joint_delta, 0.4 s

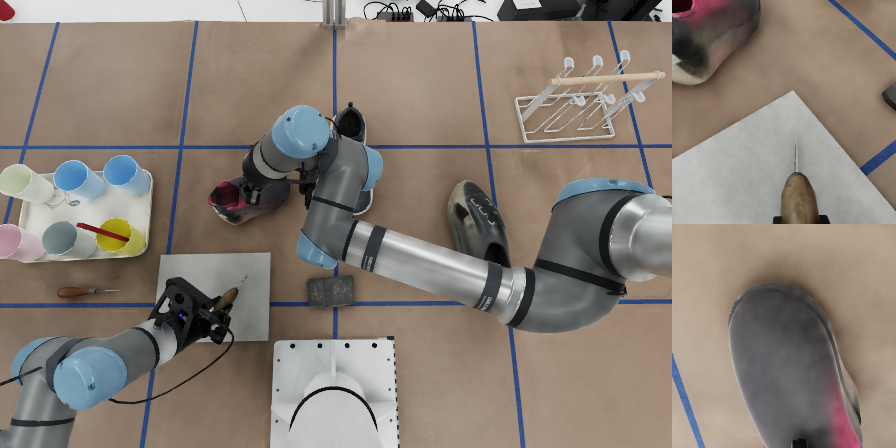R joints 26 -29 64 -54 110 -188, 457 194 107, 8 49 -87, -100 5 -6, 0. L joints 4 -83 -120 -131 -64 -53, 199 239 61, 36 -31 -88, -57 -82 5, 28. Camera 150 0 859, 27 -1 -96, -1 -100 1

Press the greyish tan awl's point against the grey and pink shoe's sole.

R499499500497500500499 L493430440769498235472
